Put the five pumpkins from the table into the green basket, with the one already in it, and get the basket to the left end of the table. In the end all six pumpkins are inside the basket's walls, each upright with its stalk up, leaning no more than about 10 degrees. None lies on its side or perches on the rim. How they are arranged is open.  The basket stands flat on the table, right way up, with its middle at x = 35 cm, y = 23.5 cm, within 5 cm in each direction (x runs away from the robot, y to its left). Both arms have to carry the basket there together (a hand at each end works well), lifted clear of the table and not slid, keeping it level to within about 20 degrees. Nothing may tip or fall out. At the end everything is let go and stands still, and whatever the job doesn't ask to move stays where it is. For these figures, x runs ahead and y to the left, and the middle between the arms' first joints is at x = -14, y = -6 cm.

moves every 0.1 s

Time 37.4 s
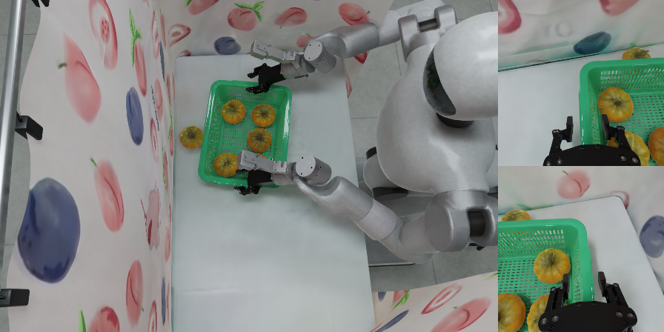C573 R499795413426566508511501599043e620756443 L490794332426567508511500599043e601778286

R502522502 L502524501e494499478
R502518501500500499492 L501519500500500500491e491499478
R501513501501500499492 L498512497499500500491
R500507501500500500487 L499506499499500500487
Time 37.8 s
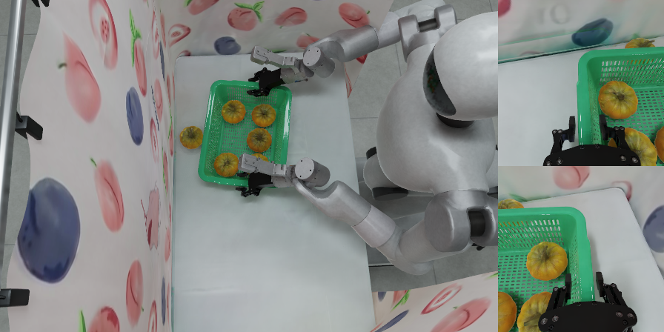C573 R500802413426567508511500599035e621756443 L491802332426567508511500599035e599777279

R499502500500500500491 L499502500500500500492
R500500501500500500491 L499500500500500500491e492498490
R500500501500500500495 L499500499500500500494e491498488
R500500501500500500493 L497499498499500501492
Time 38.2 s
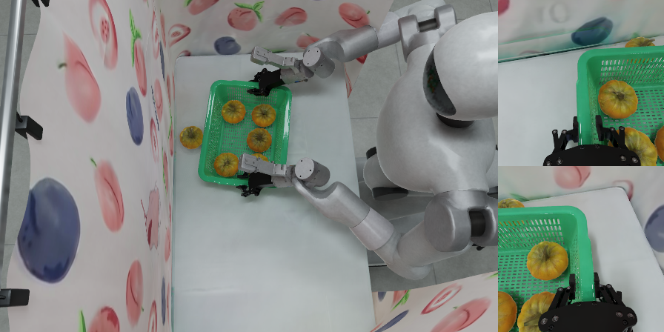C573 R500803413426567508511500599024e621755444 L491802332426567508511500599024e598777277

R499499501500501500495 L498500499500500500495
R499499501500501500491 L499500499500500500491
R499500500500500500493 L499500499500500500493
R500500500500500500480 L499501499500500500480e494498492
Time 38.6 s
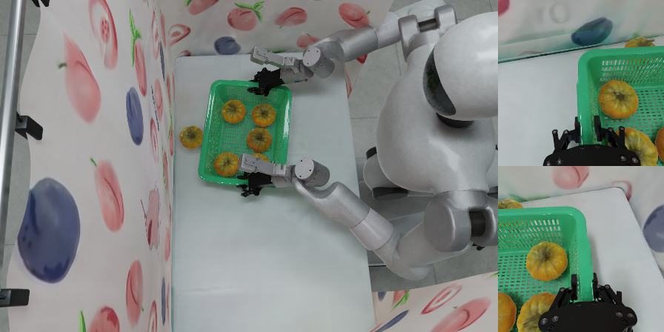C573 R500803413426567508511500599020e621756443 L491802332426567508511500599020e597777277

R500500499500500500480 L499501499500500500480e493498491
R500500499500500500480 L499500499499500501480
hold
hold
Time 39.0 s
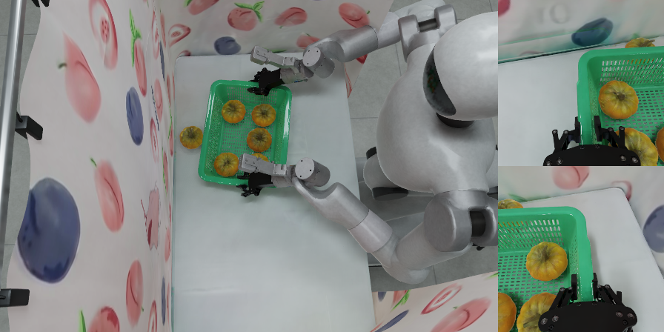C573 R500803413426567509511500599020e620756443 L491802332426567508511500599020e596776275

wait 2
R500494499 L499495499
R500488499 L499489498
R497481494 L499481493
R495477489500498501490 L499477489501499500490
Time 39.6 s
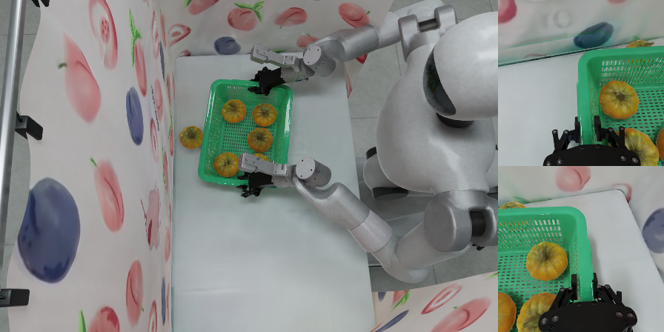C573 R500798411427567508511500599020e619757443 L491798330426567508511501599020e596776274

R491479480500497501490 L500480479501497500490
R489484473500496501490 L502484471501496500490e505499486
R486488463499495501490 L503488461500494501490e509497479
R485490458499494501490 L502490456500494501490
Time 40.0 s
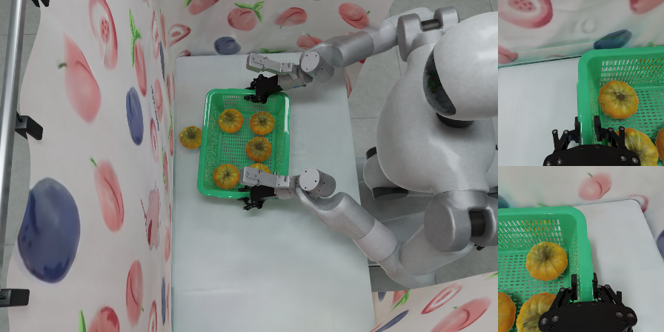C573 R496793399426567504505500600020e612762439 L492792318426567503505500600020e599776270

R484493455499494500490 L503494454500494500490
R484494454500494501490 L503496453500494501490
R484495454500494501490 L503497454500494501490
R484496455499494500490 L504497454500494500490
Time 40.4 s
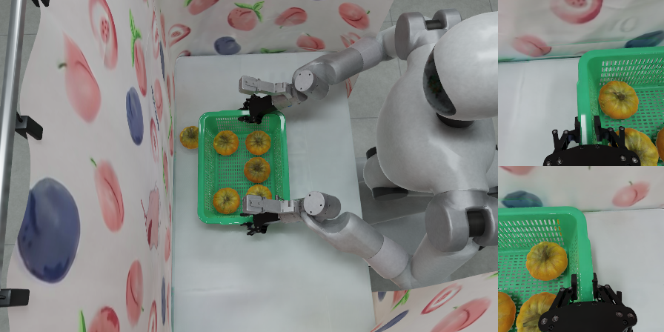C573 R491792381426567497496499600020e601769429 L494791299426567497497500600020e605774261

R484496455499494501490 L504497455500493500490
R484496454499494501490 L503498455500493500490
R485497455500494500490 L504499456500494500490e513488474
R485496454500494501490 L504498455500494501490e513486472
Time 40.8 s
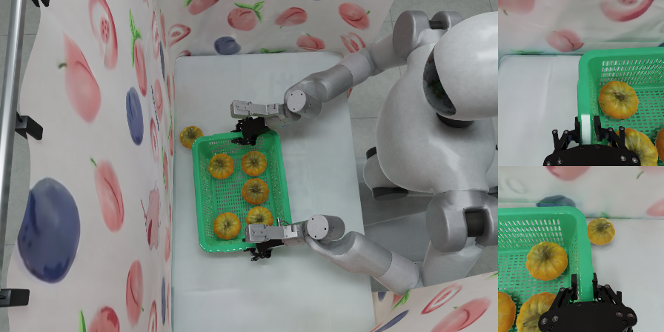C573 R487792365427567492488500599020e592772420 L496791284427568492489500599020e610771254

R485497454499494501490 L503498456500494501490
R485498455499494500490 L504499457500494500490
R485497455500494500490 L503499457500494500490
R485497454500495501490 L503499457500494501490
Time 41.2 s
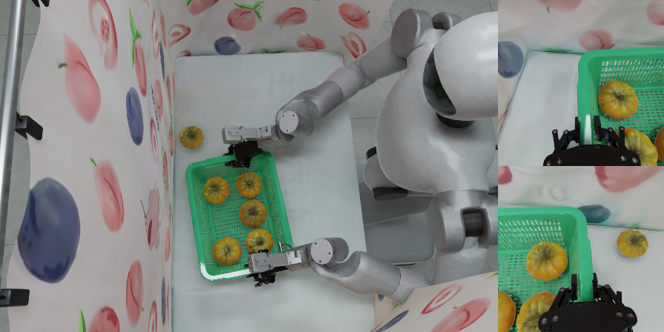C573 R481792344427567485479500598020e581773409 L498791264427567485480500598020e616765246

R485498454500495501490 L504500457500494500490
R486499454499494500490e471492480 L504501457500494500490
R486499455499494500490e470490482 L503501458500494500490
R485499455500494501490 L504502459500494500490
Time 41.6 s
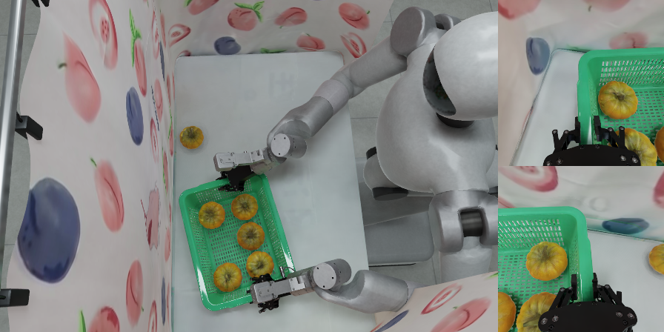C573 R476793326429567479472500596020e571770400 L499792247429567479472499596020e621761241

R486500455500494501490 L504503459499494500490
R487501457500495500490 L504504461499495500490
R489503464500496500490 L503506467500496500490
R491504470500496501490e479486489 L502507473500496500490
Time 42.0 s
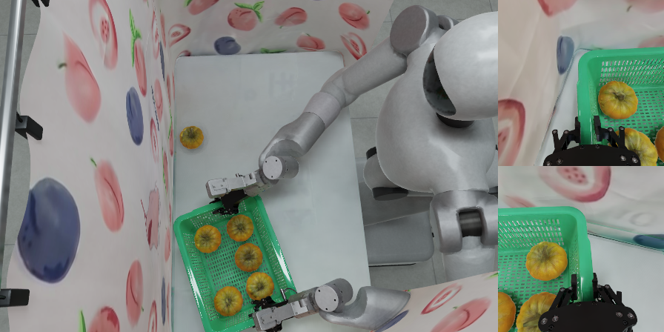C573 R473794311431567475466500594020e564767391 L501793234430567475466500594020e624758239

R493506479e482488496 L502508481500497500490
R494505486 L501508487
R496502493 L501505493
R498499498 L501501498
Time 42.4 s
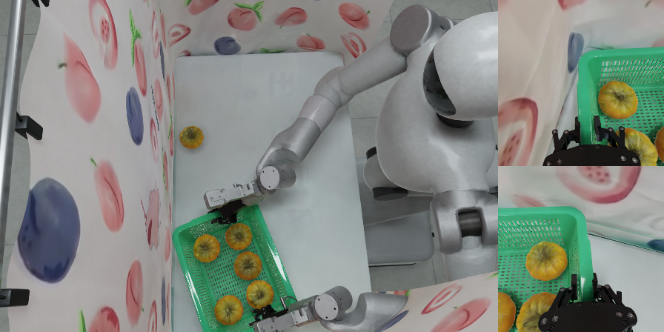C573 R471797305431567473463500593020e559764390 L501796229431567473463500593020e625757238

R498498500
R498498500
R498498500
R498498500
R498498500
R498498501
R499498501
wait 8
R499506498500499500490 L501506497500499500490
R498512495 L501512495
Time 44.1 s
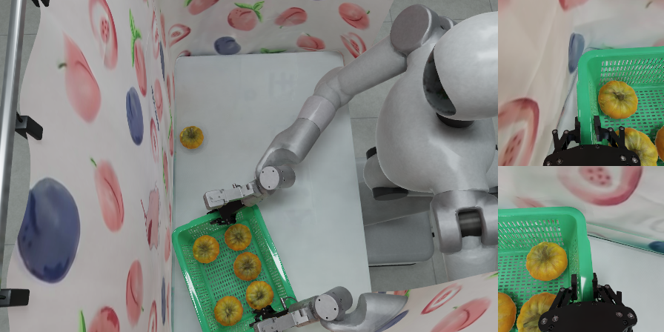C573 R471798304431567472463500593020e559763389 L501797228431567473463500593020e626757238

R499514495 L501514495
R499512497e493495503 L500512496
R499509499e492494505 L500510498
R499507500 L500508500
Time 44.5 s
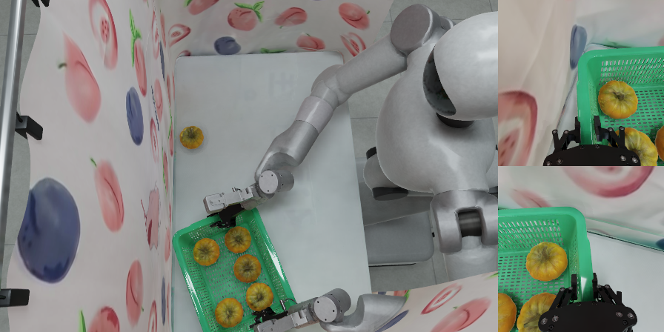C573 R471802303431567472463500593020e557762390 L501801227431567473463500593020e626757238

R500505500500499500518 L500505500500499500519
R500503501500499500518 L500502500500499500519
R501503501500500499516 L500501500500499500516
R502503499
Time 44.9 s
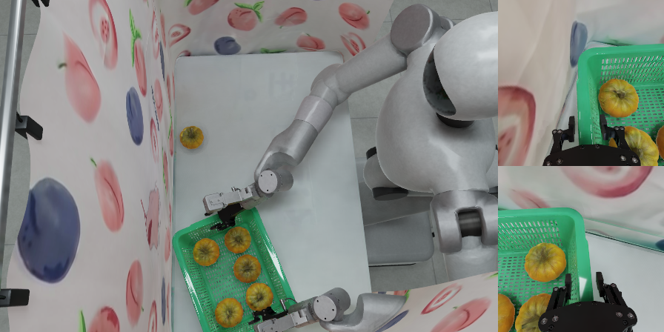C573 R470802303430566472463500593037e557762390 L502803227431567472462500593037e626757238

R502503499
R502503499
R502503499
R502503499
R503503499
R502502499
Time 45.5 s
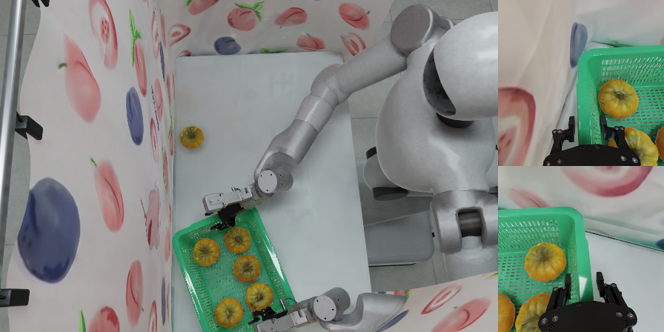C573 R470802303431567472463500593038e557762390 L502802227431567472462500593037e626757238

R502502499
R502502499
R501502499
R501502499
R502501499
R502501498
R502501499
R501501499
R501502499
R502502499
R502501499
R502501499
R501501499
R501502499
R502502499
R502501499
R502501499
R501501499
R501502499
R502502499
R502501499
R502501499
R501501499
R501502499
R502502499
R502501499
R502501499
R501502499
R501502499
R502502499
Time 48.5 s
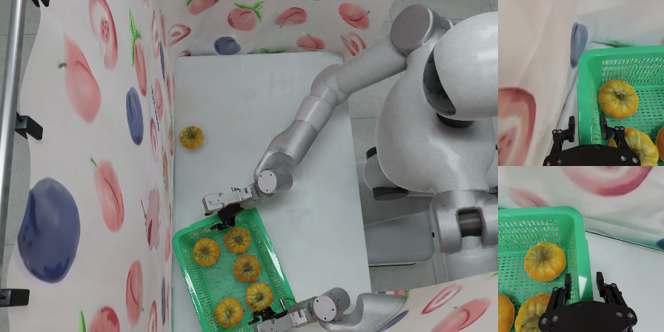C573 R470802303431567472463500593038e557762390 L502802227431567472462500592037e626757238

R502501499
R502501499
R501501499
R501502499
R502502499
R502501499
R502501499
R501501499
R501502499
R502502499
R502501499
R502501499
R501501499
R501502500
R502502499
R504490503500500500506 L499489504500501500506
R507478507500500500506 L497477509500502500506
R511475520499502501500 L491469523499506502505
R514477530499503501500 L488469534498509503500
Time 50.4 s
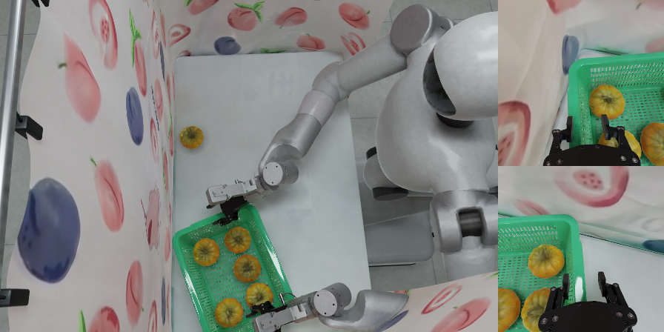C573 R472794306430566472464500593043e558763393 L500795231430566474465500594043e624757238

R516487543499504500500e515508534 L486477546499511503500
R516492550499504500500e519508539 L484484552499513503500
R515497555501505500500 L483490554499513503500
R516500555501505500500 L483494555500512502500
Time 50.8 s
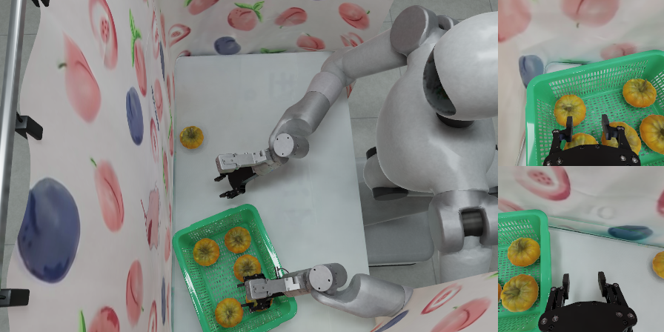C573 R478788327427564477470501595043e566767409 L493789253424563486483501599044e617759238

R516502554501505499500 L484497557500512502500
R516502556501505499500e533505532 L484498556500511503500
R516501555501505499500e536504530 L484501556501511502500e477513515
R518503554501506498500 L484501556501511501500
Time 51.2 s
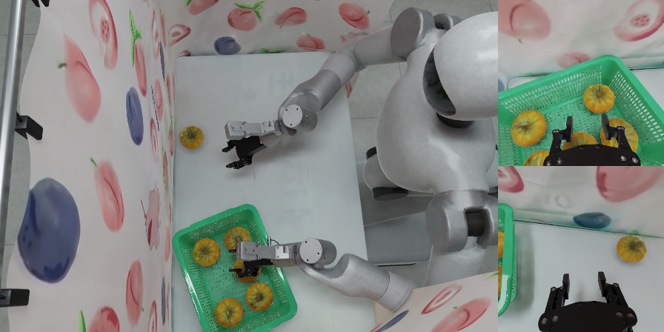C573 R483787347426565482476501597043e576768421 L486788273421561497497501600044e609763242

R518502554501506498500 L484502556501511501500
R518501554501506498500 L484501556501511502500
R517501553501505498500 L485502555501511502500
R517501551501505499500e535488528 L485501555501511502500
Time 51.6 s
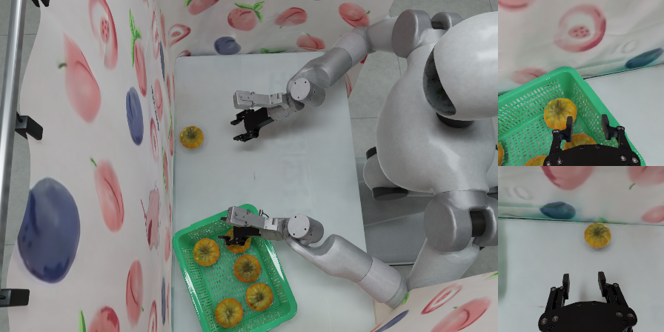C573 R489785371426566488485501599043e588764435 L479790298420559511514500599044e596767249

R514501541501503499500e530489522 L485502555501511501500
R513504530 L485502556501511501500
R507503516 L485502555501511501500
R504503506 L485502555501510502500
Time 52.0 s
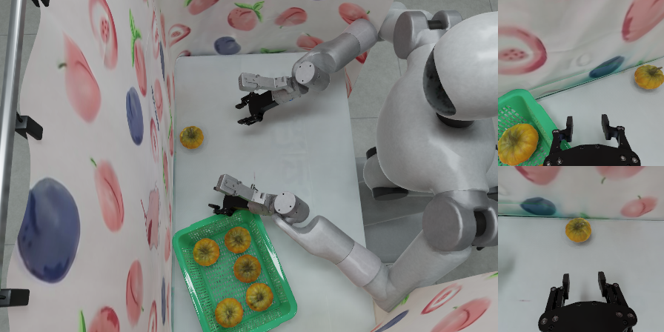C573 R492785381426566490487500599043e596760442 L472791320422557524529500596044e584768256

R502502500 L485502554500510502500
R502502500 L486503556500511501500
R501502500 L485502555501510501500
R501502499 L485502554501510501500e474495531
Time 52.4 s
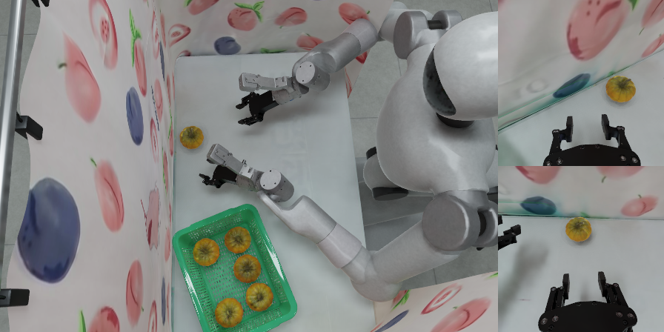C573 R492786381426566490487500599043e596760442 L466792340424556534541500591044e574767264

L486503554500510501500
L486504555500510500500
L485506553500509500500
L484507550500508501500
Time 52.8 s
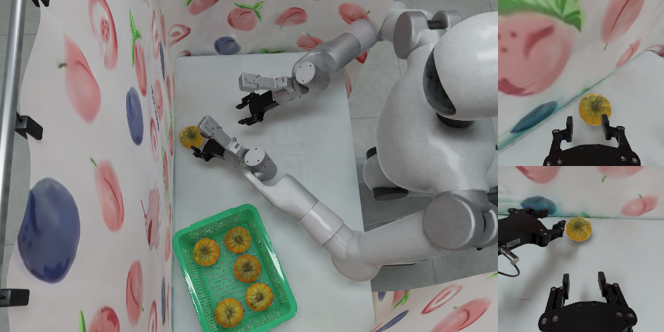C573 R492786381426567490487500599043e596760442 L460794362430555545554500584044e563763277

L488509538500505501500
L490509527
L495507513
L500502505e495496501
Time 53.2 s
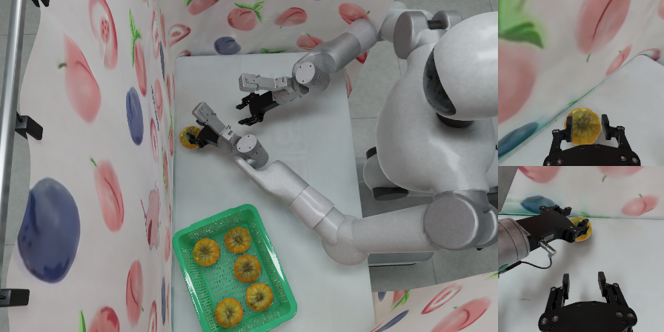C573 R492786381426567490487500599043e596760442 L455797374431554548557500582044e557759287

Le496497497
hold
hold
hold
L495510502500503500494
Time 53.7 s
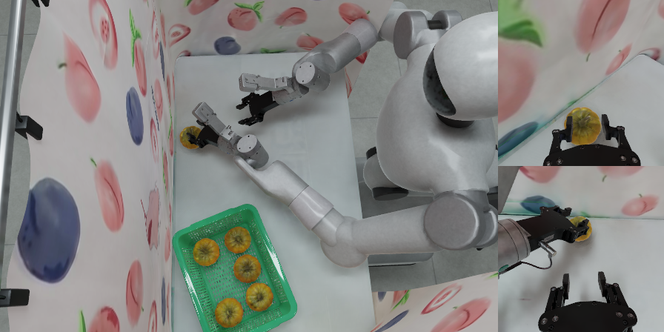C573 R492786381426567490487500599043e596760442 L456798374431555548557500582044e557759286

L491520505500505500494
L490523505499505500490
L491521506499505500493
L493516504500503499500
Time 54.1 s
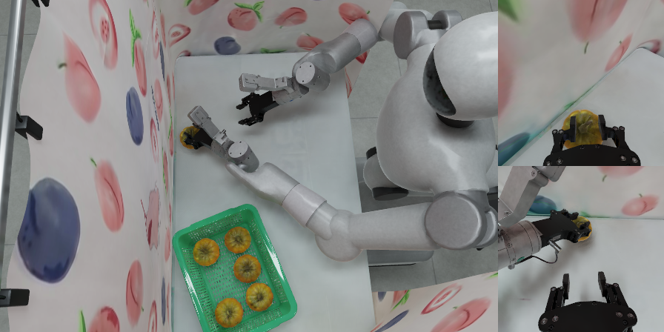C573 R492786381426567490487500599043e596760442 L452807376435554553564500577033e553755290

L495511502500502499500
L498505502500501500467e494493503
L499502501499500500467e496496499
L499501499499501501479
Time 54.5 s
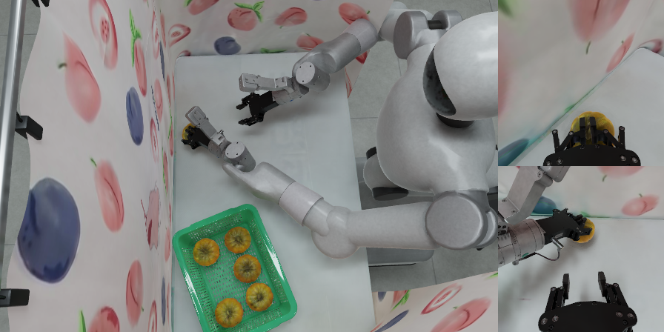C573 R492786381426567490487500599043e596760442 L450807377435554554564500577007e551752292

L502504499499500499494
L502504499
L502504499
L502504499
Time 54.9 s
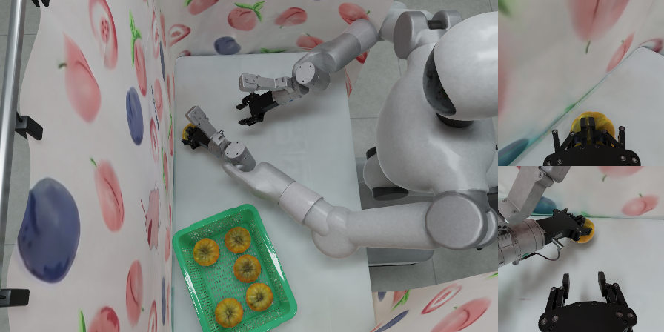C573 R492786381426567490487500599043e596760442 L450807377436554554564500576004e551752292

L502504499
L502504499
L502504499
L502504499
L502503499
L502503499
L502503499
L502503499
L502503499
L501503499
L501504499
L501503499
L502496493
L504488486500499500497
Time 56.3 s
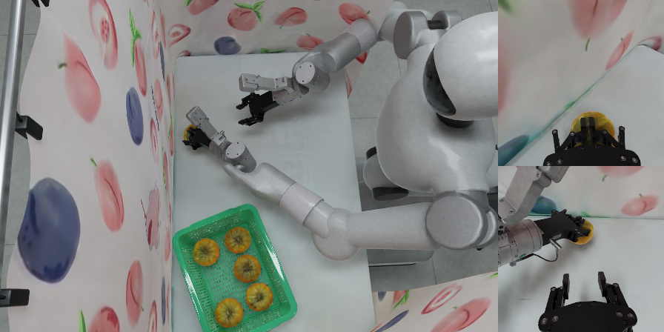C573 R492786381426567490487500599043e596760442 L451807376436555554565500576004e551753290

L503477471499495503497
L505469462498493504497
L507469456498491505497
L507470454498490505497
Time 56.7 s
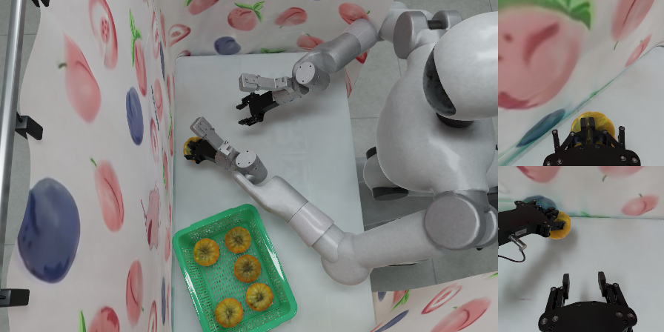C573 R492786381426567490487500599043e596760442 L454797359428554543555507584004e557758275

L508473453497490504497
L507472452496489505497
L508473453496489505497
L510475453497489504497
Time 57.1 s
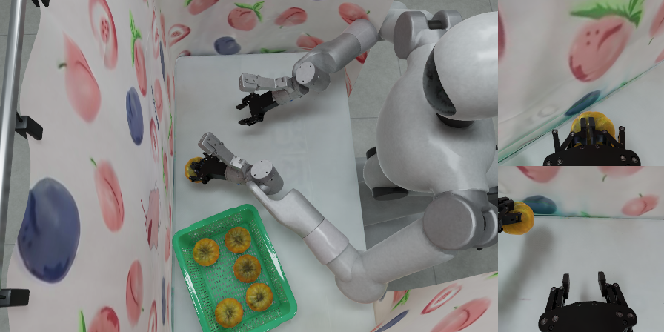C573 R492786381426567490487500599043e596760442 L457787338419552526540516590004e565761264

L509477451496489503497
L509478450496489503497
L509480449496488504497
L510484448495488503497
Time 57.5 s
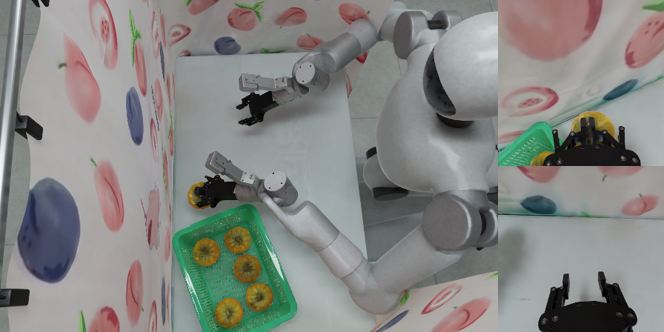C573 R492786381426567490487500599043e596760442 L462779317414551508523524594004e573763257

L511489448495488502497
L511492447495487502497
L511501448495488501497
L511505449495488500497
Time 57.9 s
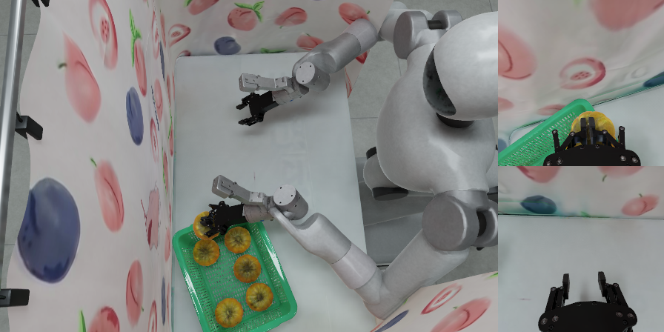C573 R492786381426567490487500599043e596760442 L466778298414550491508531595004e580764252

L509508457495490500497
L507508469497492500497
L503503484499496501497
L500499496
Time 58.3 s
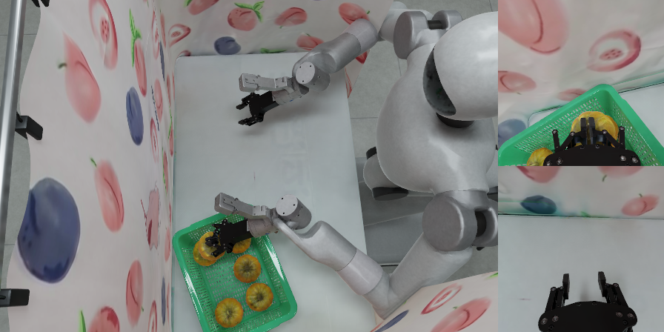C573 R492786381426567490487500599043e596760442 L470781284416550478497536593004e585765250

L499497500
L499497500
L499497500
L500498500
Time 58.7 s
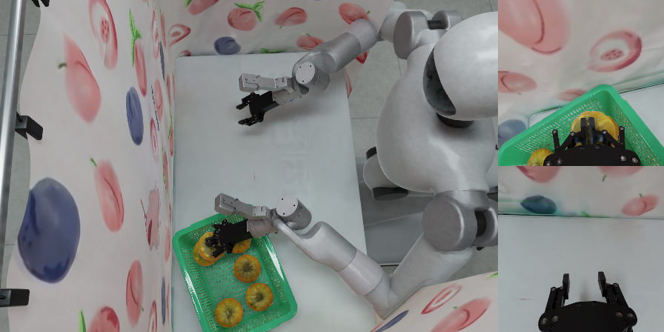C573 R492786381426567490487500599043e596760442 L470781284416549479497536593004e585765249

L500498501
L499498501
L499498500
L499497500
L499498500
L499498500
L499498500
L499498500
L499498500
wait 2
L502505488499497500497
L504512475498495500497
L505527461496491498497
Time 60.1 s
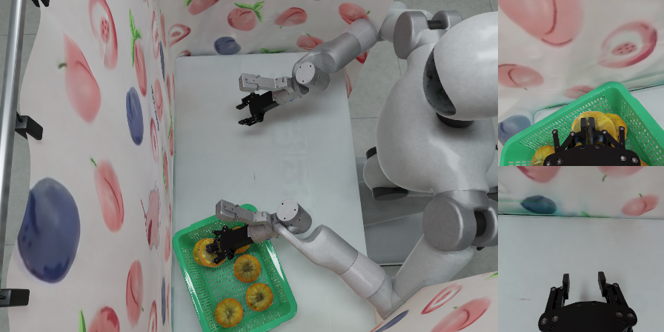C573 R492786381426567490487500599043e596760442 L470784278416548473492538592004e587765248

L505535455495488497497
L505539461495488497497
L503540469496489498497
L502535482498493498497
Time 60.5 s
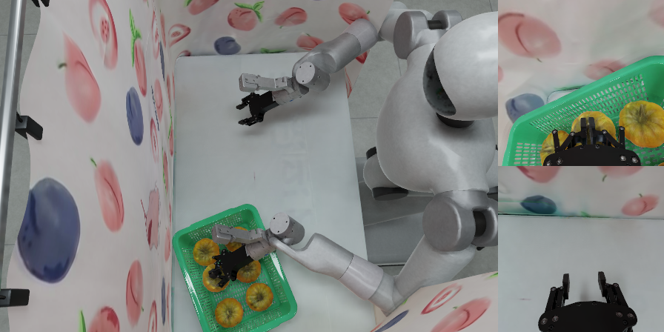C573 R492786381426567490487500599043e596760442 L471796263423548459480543588004e589766249

L503528490499497498497
L502519496
L502515498
L501508500500500499514
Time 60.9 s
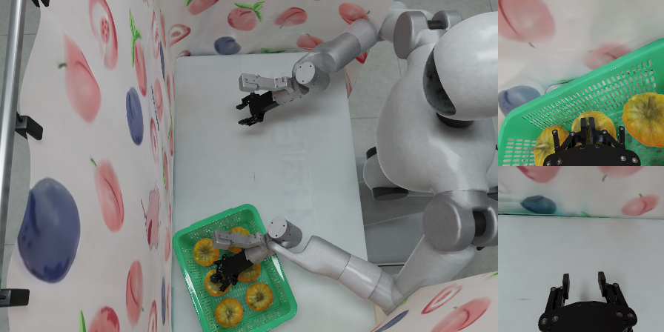C573 R492786381426567490487500599043e596760442 L472804261424548456478544587004e590767250

L501504501500500499513
L501502501500500499510
L501502501
L501502501
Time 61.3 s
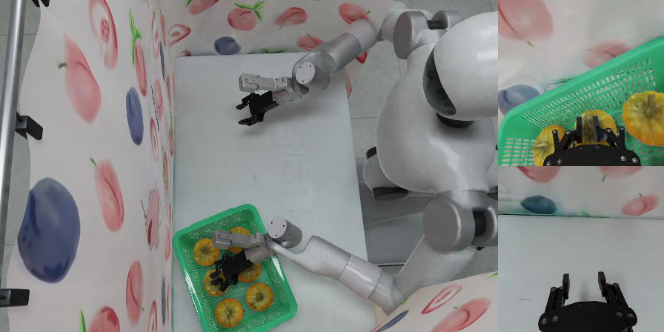C573 R492786381426567490487500599043e596760442 L472805261425549456478544587016e590767250

hold
hold
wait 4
L500490504501499501512
L500480507502498502512
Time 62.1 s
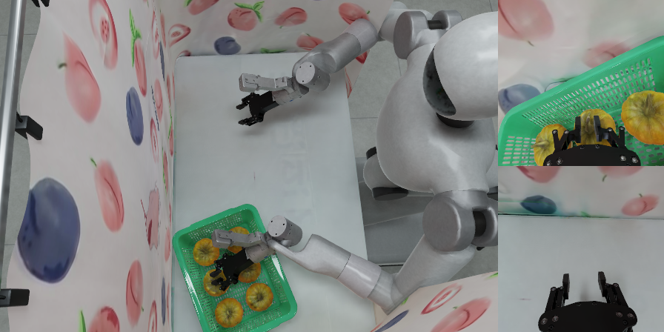C573 R492786381426567490487500599043e596760442 L472803262425549455477544587022e590767251

L501472507507496505520
L504471504510494506514
L507471502513493507509
L509470502514492508500e515512520
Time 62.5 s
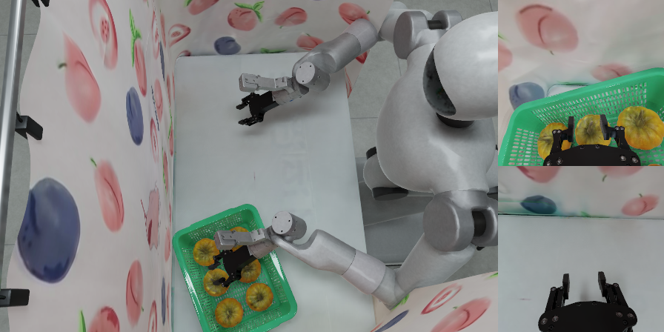C573 R492786381426567490487500599043e596760442 L474793263425549456468531590039e592769253

L508474500511493506500e513512522
L508482500508495503500
L504489499503497502500
L501496500
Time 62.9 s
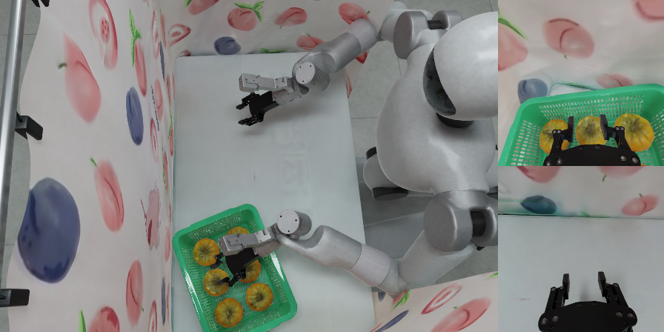C573 R492786381426567490487500599043e596760442 L476785263425549456459519589039e595772259

hold
hold
hold
hold
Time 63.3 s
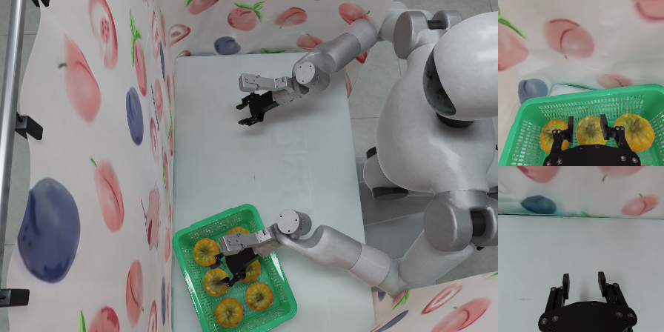C573 R492786381426567490487500599043e596760442 L476785263425549456459519589039e595772260

hold
hold
hold
hold
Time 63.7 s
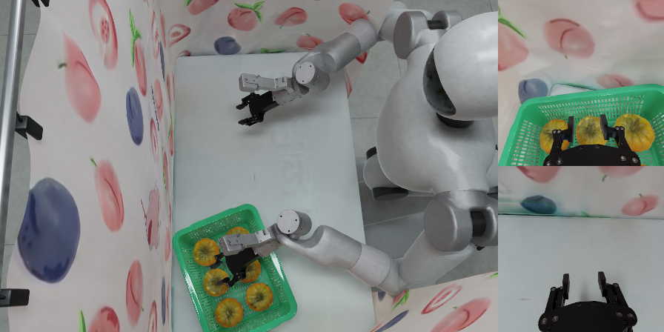C573 R492786381426567490487500599043e596760442 L476785263425549455459519589039e595772260

hold
hold
hold
hold
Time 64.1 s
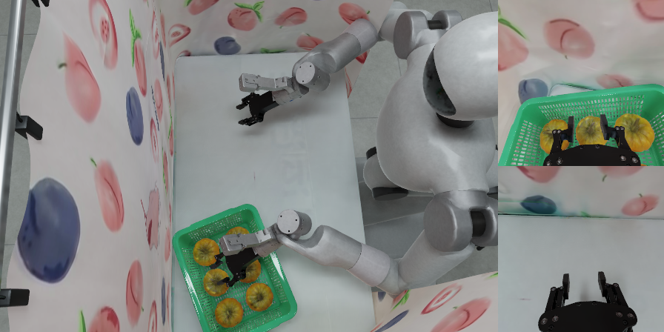C573 R492786381426567490487500599043e596760442 L476785263425549455459519589039e595772260

done
